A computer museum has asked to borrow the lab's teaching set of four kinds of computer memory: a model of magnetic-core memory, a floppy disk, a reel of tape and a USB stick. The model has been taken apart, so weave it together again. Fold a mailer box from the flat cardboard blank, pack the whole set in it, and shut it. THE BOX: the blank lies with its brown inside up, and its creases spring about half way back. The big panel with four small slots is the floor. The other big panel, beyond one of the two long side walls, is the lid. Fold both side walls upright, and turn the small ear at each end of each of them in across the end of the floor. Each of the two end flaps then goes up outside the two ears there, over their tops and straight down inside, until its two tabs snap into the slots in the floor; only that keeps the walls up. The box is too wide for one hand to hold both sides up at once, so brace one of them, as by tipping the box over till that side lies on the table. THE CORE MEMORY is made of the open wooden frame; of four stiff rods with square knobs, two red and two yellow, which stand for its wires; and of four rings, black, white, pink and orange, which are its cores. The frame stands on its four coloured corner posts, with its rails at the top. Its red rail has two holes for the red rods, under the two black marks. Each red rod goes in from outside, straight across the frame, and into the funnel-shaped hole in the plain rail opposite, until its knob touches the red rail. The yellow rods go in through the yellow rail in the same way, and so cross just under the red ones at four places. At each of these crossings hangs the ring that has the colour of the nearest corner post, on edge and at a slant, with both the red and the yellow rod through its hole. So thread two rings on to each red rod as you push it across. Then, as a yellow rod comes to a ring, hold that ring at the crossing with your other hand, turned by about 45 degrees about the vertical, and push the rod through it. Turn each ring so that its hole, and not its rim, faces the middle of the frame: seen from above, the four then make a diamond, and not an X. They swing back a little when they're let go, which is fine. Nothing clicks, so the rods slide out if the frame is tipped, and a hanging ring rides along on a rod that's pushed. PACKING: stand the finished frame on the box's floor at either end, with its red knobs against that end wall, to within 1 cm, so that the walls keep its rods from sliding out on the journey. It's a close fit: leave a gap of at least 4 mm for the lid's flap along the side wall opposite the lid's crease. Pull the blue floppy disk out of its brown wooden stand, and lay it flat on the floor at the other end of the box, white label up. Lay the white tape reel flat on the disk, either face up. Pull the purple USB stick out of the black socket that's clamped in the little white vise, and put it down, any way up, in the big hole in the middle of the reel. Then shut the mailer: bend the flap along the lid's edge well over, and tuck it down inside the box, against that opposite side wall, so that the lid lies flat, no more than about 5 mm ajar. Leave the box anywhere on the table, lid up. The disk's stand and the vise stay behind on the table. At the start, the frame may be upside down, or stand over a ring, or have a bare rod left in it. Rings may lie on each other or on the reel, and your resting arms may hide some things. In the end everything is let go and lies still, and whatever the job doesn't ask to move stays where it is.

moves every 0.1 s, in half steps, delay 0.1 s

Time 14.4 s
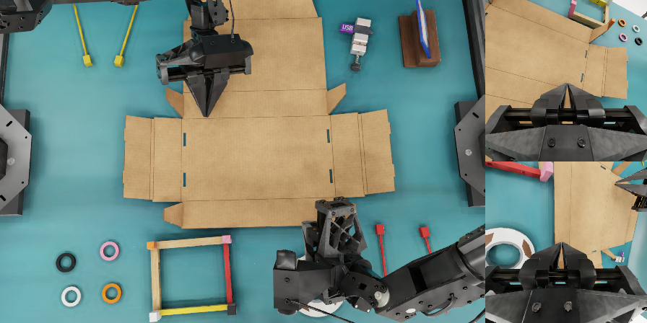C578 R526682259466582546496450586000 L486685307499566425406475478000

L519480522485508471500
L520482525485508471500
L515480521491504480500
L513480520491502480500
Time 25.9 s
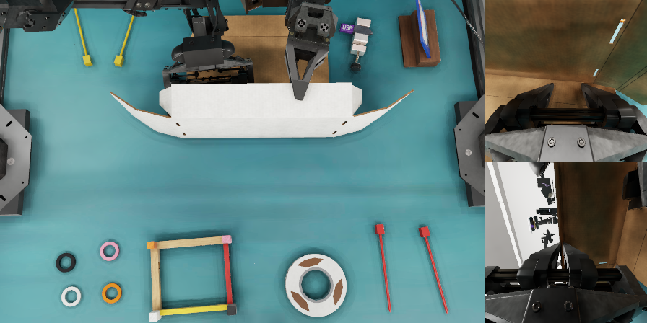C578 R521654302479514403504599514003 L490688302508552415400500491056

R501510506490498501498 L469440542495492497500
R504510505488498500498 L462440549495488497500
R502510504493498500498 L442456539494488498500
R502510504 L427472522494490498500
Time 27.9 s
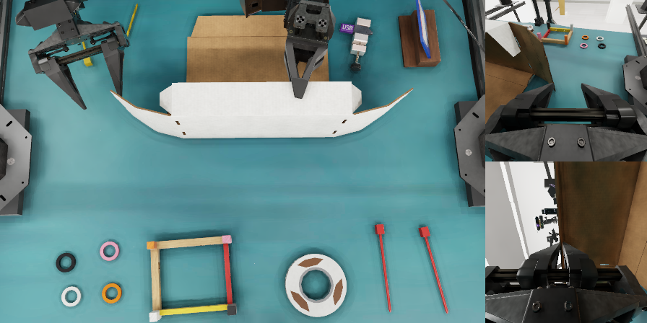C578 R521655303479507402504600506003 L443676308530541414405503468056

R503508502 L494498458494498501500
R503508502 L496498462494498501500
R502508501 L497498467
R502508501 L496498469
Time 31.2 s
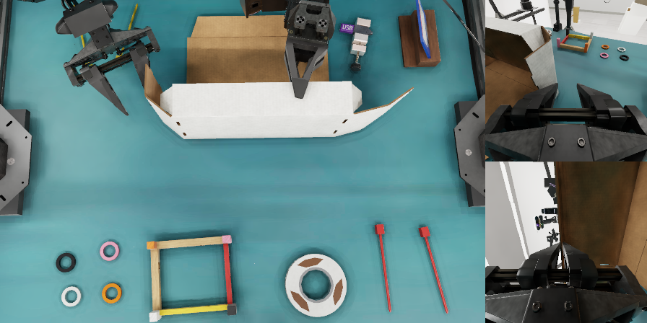C578 R521655303480507402505600506003 L460676306542535417411501455038

R502506501 L528482504504456498500
R502506501 L528482501502454497500
R502506501 L531484503502454497500
R500506500 L541488502502466497500
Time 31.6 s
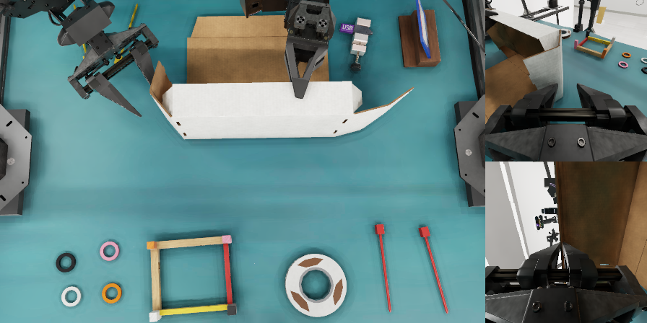C578 R521655303480507402505600506003 L465674306561536430424501435038

R500506500 L550490503505476496500
R502506501 L554492501504490498500
R499506502 L554492501504502498500
R499506502 L538492503504504498500
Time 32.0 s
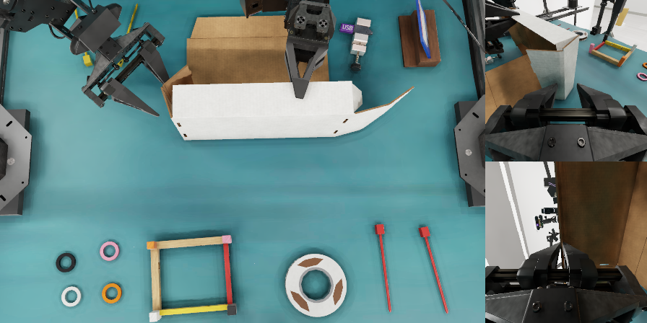C578 R521655303480507402505600506003 L472674307570536439434502425038

R499504502 L537492505504510498500
R499504502 L536494506504512498500
R499504502 L532492506504512498500
R499504502 L524492503504518498500
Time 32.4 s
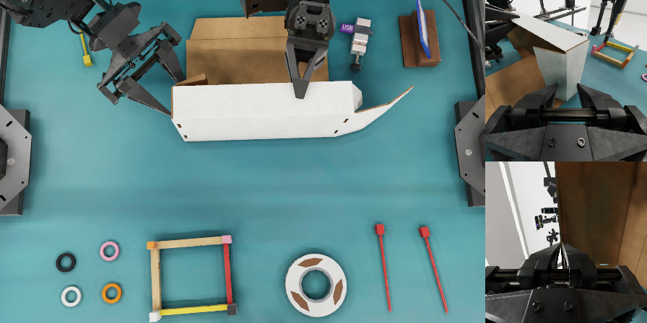C578 R521655303480507402505600506003 L477674307567536435430502428038

R499504502 L522492500504524498500
R499504502 L519492496504536498500
R499504502 L516492494504544498500
R499504502 L513492494504548498500
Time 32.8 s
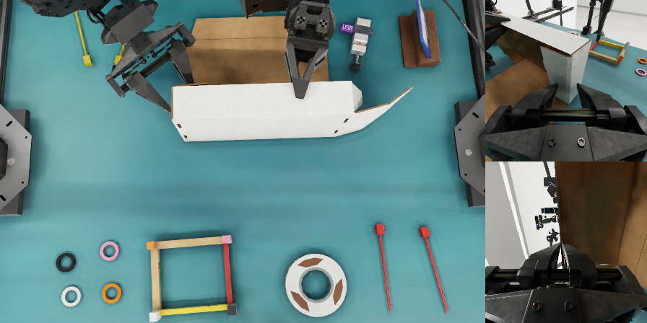C578 R522655303480507402505600506003 L479674306556536425420501440038

R500504500 L514492492504548498500
L513492491504548498500
R499504502 L511492490504548498500
R500504500 L511492490504548498500
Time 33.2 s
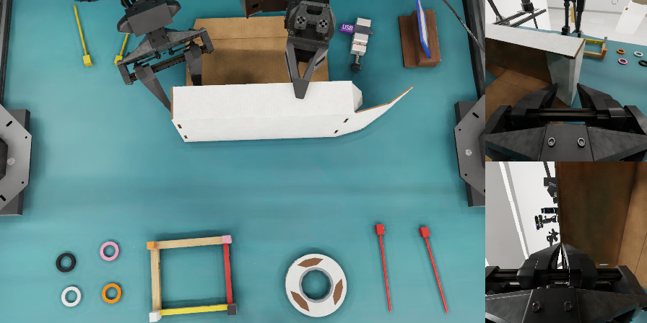C578 R522655303480507402505600506003 L480674304533536413406501465038

L511492490504548498500
R499504502 L511490493504532498500
R499504502 L511490498504516498500
L510490504505504496500
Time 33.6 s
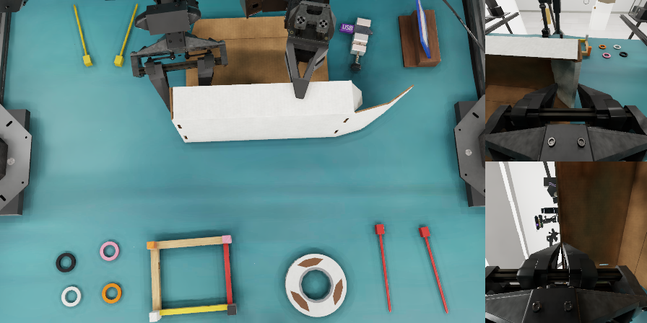C578 R522655303480507402505600506003 L480674302511535407401500488038

R500504500 L510490506505500496500
R499504502 L510490506505500496500
R499504502 L510490506505500496500
R499504502 L508490505
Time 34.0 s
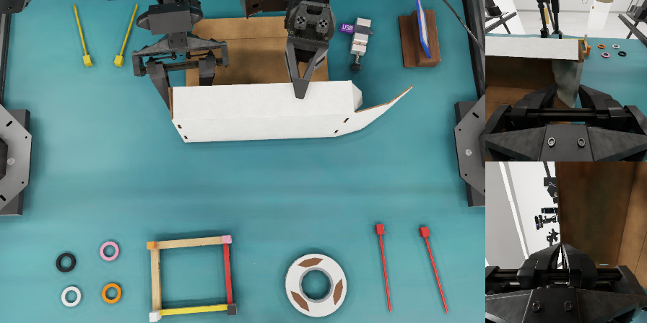C578 R522655303480507402505600506003 L480674302510536407401500489038

L508490503
L507492504
L507492504
L505492503
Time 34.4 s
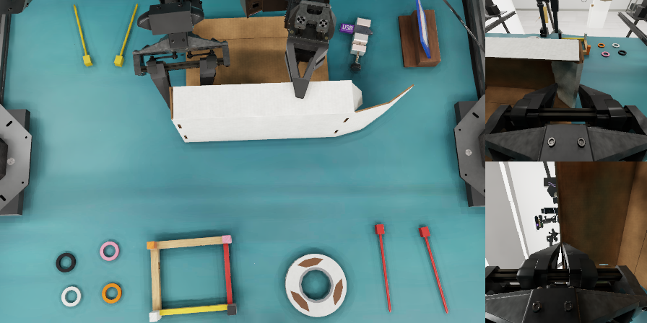C578 R522655303480507402505600506003 L480674302509537408400500490038

L503492502
R498504499 L502494501
L502496501
L500496500
R498504499 L502496501
R498504499
R497504498
R497504498
R497504498
R497504498 L493500496500504500461
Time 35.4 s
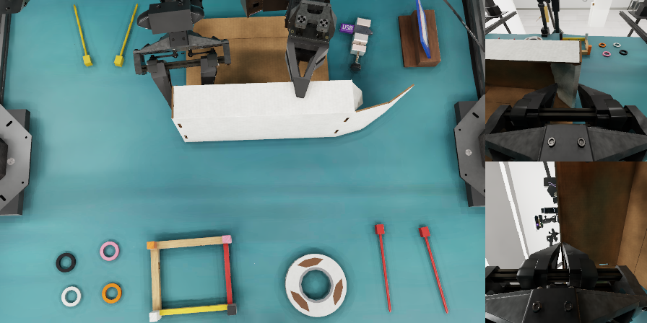C578 R522655304480507402505600506003 L481674303510537408401501490039

R497504498 L488504492500508500461
R495504497 L486502491498510499474
R490502494 L491502487499508497489
R490504494 L488504485499510497489
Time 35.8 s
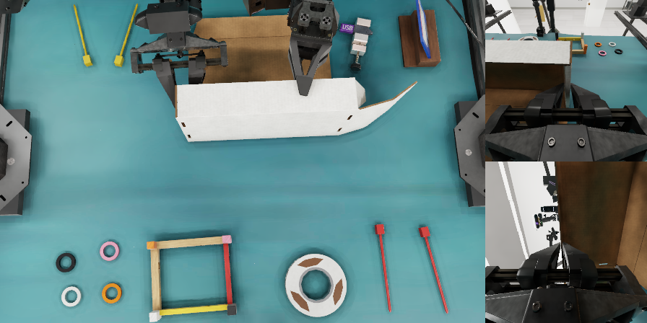C578 R523656304481507402505600506003 L479674303506538408400500493012

R490502494 L485506483498512499490
R490504494 L485506483498512499490
R492504495 L487506483498510499490
R494502494 L491506485498510499490
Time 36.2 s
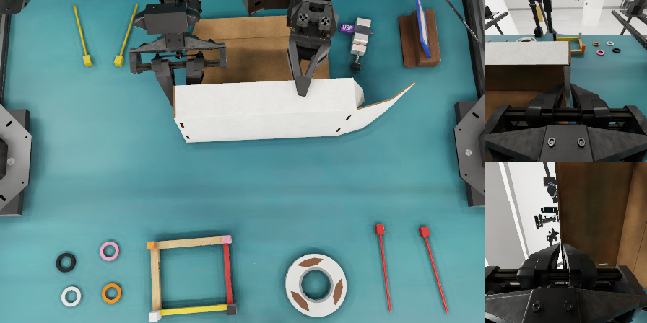C578 R522656304480507402505600507003 L478674302504538408400501496010

R493502496 L490508486499508502490
R494504494 L490508486499508502491
R494504494 L491506487498508499491
R495502497 L491506487499506502491
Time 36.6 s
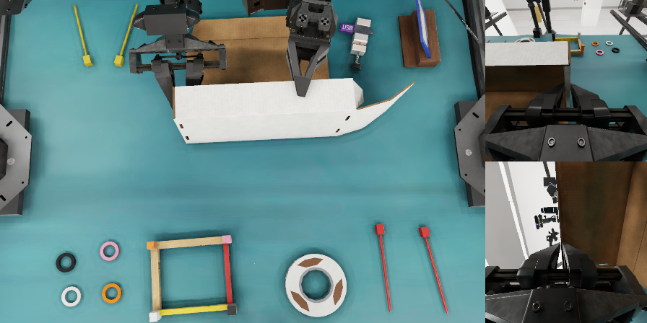C578 R522656304480507402505600507003 L478674302503538408400501497010

R497502498 L494506491
R497502498 L493506496499502502493
R497502498 L495504497499502502493
R497502498 L495506497499500502493
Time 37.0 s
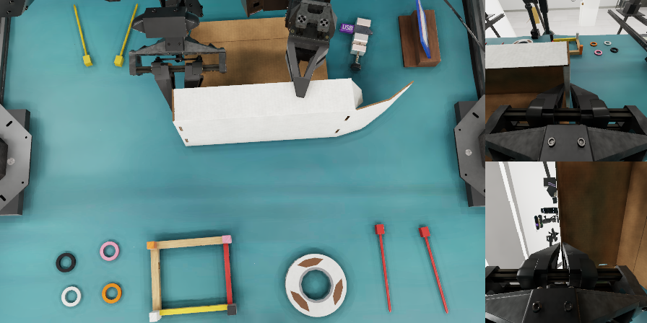C578 R522656304480507402505600506003 L477674301502538407400502499008

L497504498
L498504499
L497504501
L497504501
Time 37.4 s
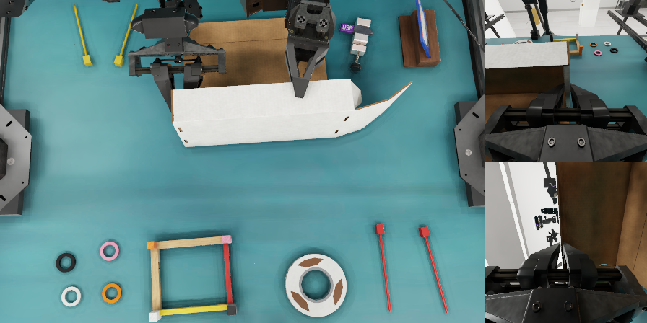C578 R521656304480507402505600506003 L477674300502537407400502499008

L497504501
hold
R500502500502500501537
R500502500502500501537
R501498498499500502526
R501494498499500502507
R511492524
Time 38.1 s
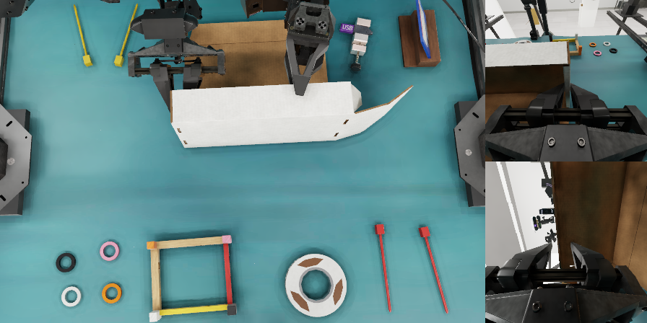C578 R521657304480509402505600508037 L477674300501537407400502500008

R521490549
R547486546502498504500
R568484531507494504500
R561484513507494504500
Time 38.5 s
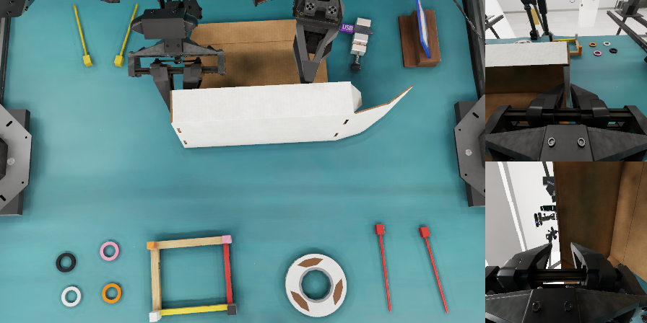C578 R526656310481508402505600508037 L477674300501537407400502500008

R554480501515484510500 L494496494516500501493
R550482496524476515500 L488488485533498500493
R553482495530470517500 L485486479547500501493
R552484497531470518500 L486488481548500502493
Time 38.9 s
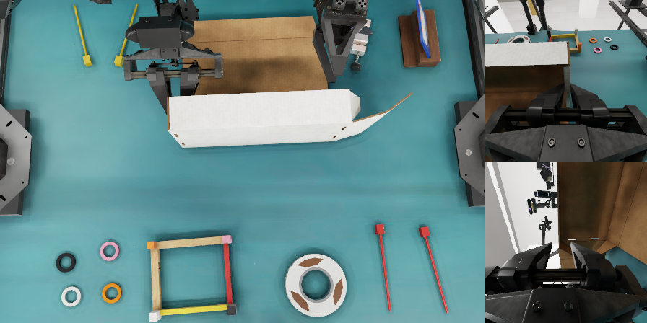C578 R536655311490517402497598517037 L475673298501548412400502500008

R552484497533470519500 L488492485547500501493
R551484494533468519500 L490494486545498500493
R552486493533468516500 L490498486547498501493
R552488488533468516500 L491498487548498499493
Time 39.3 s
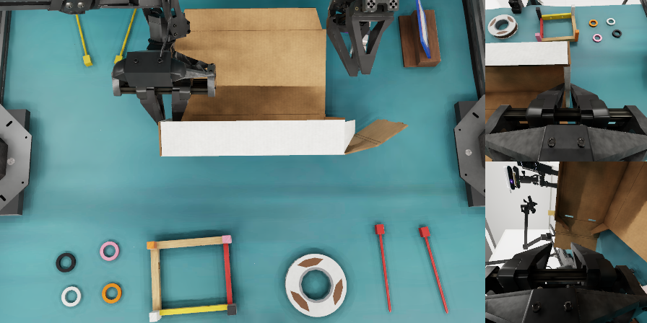C578 R545653311504535406482592533037 L473673294498571429400499502008

R552490488533468516500 L492502490548498499493
R551492487533468516500 L494504491545498500493
R549494486531468518500 L494506494545498500493
R548496483531468518500 L496508495547498501493
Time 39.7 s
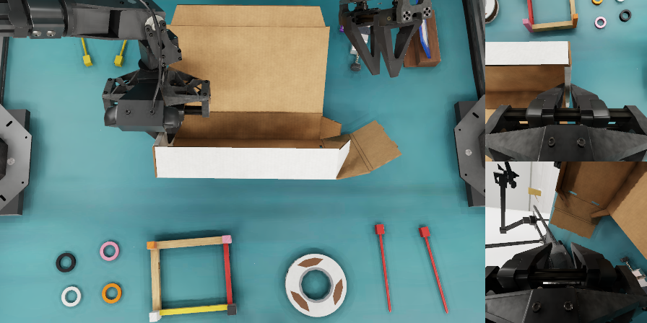C578 R554652310516553417465582545037 L471674291497588452400498503008

R548498481533468516500 L495510497548496499493
R549500479531470515500 L494514498546498498493
R547504475531468515500 L496516502545498500493
R545506474531468515500 L495516504545498500493
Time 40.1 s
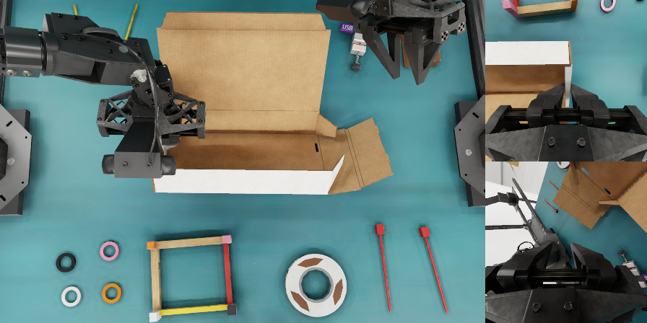C578 R562651308524569432447568551037 L469676289496598479400496502008

R540508471533468516500 L496520507548498499493
R540510471533470516500 L496522507548500499493
R536516469530470517500 L496522510546500498493
R535520470530468517500 L495526511547500501493
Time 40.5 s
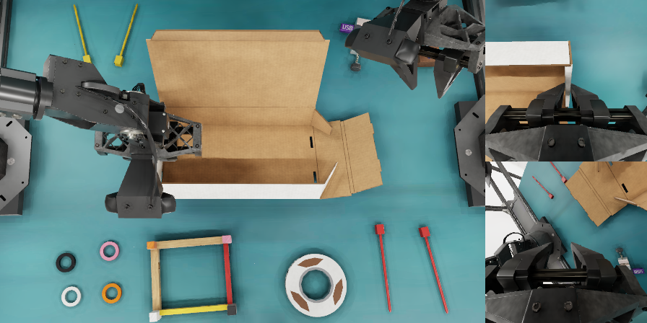C578 R569652303526584452431551551037 L467679289495600507400495501008

R532526468531468515500 L496534514547500501493
R531528470531468515500 L498538515546502503493
R526534474531470515500 L500524512529502502493
R521538478531470515500 L501514510513500501493
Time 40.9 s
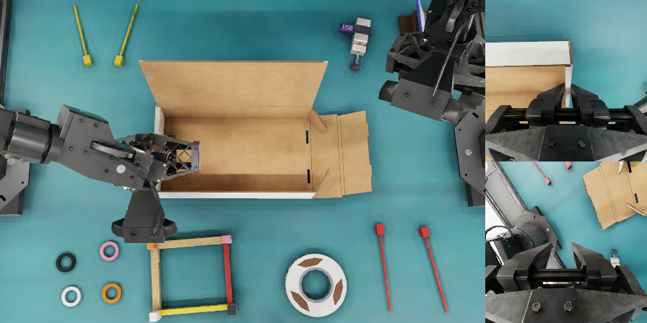C578 R574656298524593473417534544037 L466684290495594533400494500008

R518544483531470515500 L502506508
R514548485531470515500 L500504507
R511552490531470515500 L502504508
R508552495531470515500 L503504507
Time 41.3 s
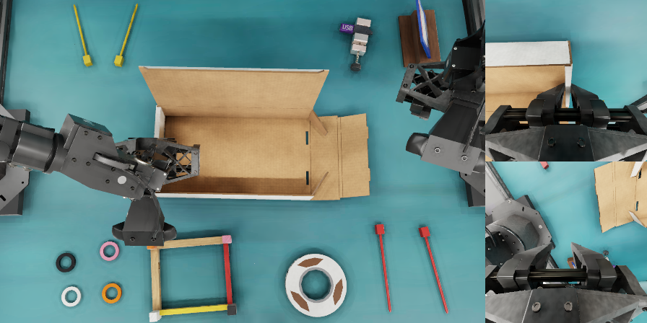C578 R577663295516599495407517533037 L466685291495593537400494501008

R504552498531470515500 L501504506
R502554501531470515500 L502500504
R502554501533470516500 L502500504
R501554503533470516500 L502500504
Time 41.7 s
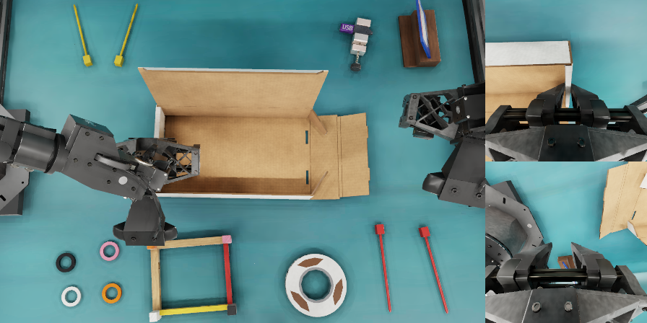C578 R578671295505599515402502518037 L466686291494593537400494501008

R501554503531468515500 L502500504
R501554503532468513500 L500500504
R487550501522478507500 L502500504
R473546502512488500500
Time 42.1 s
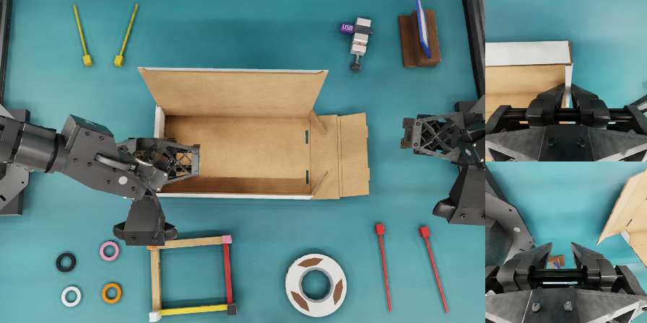C578 R577679295491594532401490500037 L466686291494593537400494501008

R480532506504496498500 L502500504
R481530504 L502500504
R476528504
R475528503
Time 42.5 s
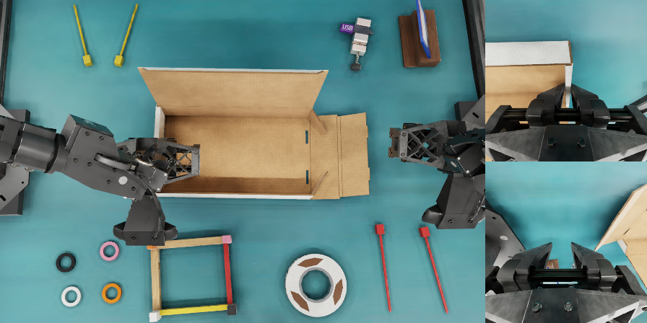C578 R574685295490593534401490496038 L466686291494593537400494500008

R480518502 L501500506
R481514500
R481514500
R483514501
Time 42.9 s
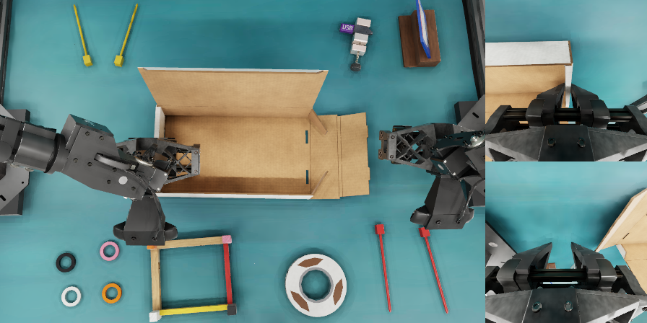C578 R571688295490593534401491496038 L466686291494593537400494500008

R483514501
R483514501
R483514501
R485512502
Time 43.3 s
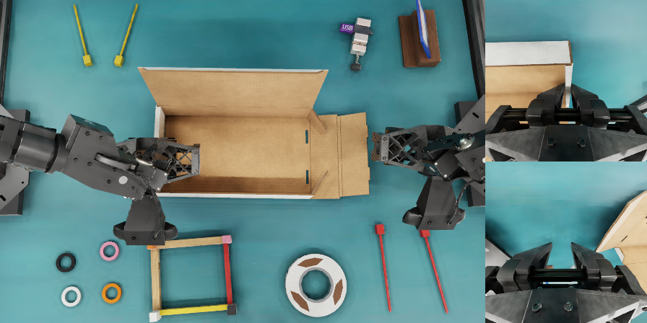C578 R569690295490593534401491496038 L466686291494593537400494500008

R490508501
R493504500
R494504501
R496502502
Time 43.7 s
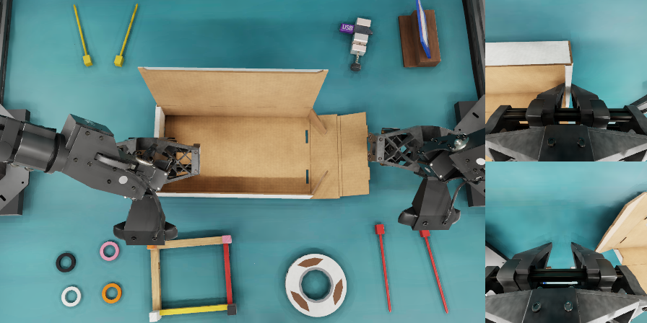C578 R568691295490593534401491496038 L466686291494593537400494500008

R494502501
R497502501
hold
hold
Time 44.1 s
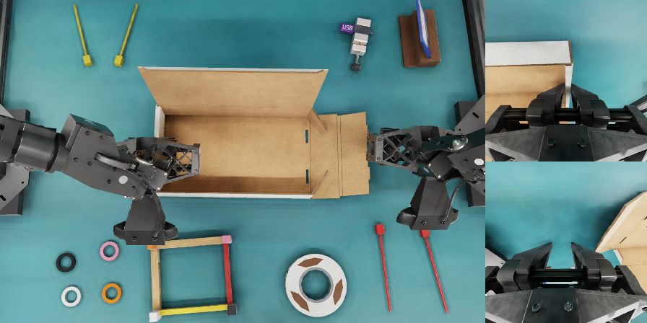C578 R568691295490593534401490496038 L466686291494593537400494500008

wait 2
R499500494
R499500487500504500500
R497498482
R500498478500502500500
